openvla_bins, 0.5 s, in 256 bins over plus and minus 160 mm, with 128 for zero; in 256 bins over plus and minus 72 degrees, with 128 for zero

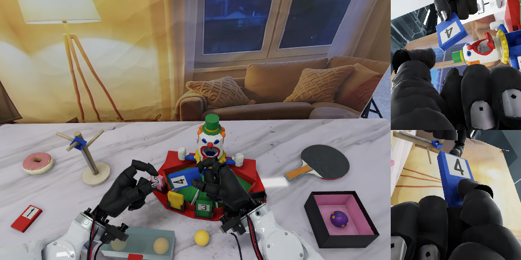R 0 109 599, -97 -20 -15, 3 50 -87, 7, tips -47 -119 188, -38 -134 192, -50 -116 104, -25 -109 113, -14 -106 107. L -101 117 594, 90 -39 -18, -4 -49 87, 28, tips -21 118 209, -8 144 207, -23 116 122, -2 109 119, 11 106 111. Camera 695, -1 -72 -69

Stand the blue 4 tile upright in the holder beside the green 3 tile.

123 127 125 127 125 132 0 128 128 128 128 128 128 128 128 128 128 128 128 128 128 128 128 127 128 128 128 128 73 128 128 128 128 128 128 128 128 128 128 128 128 128 128 128
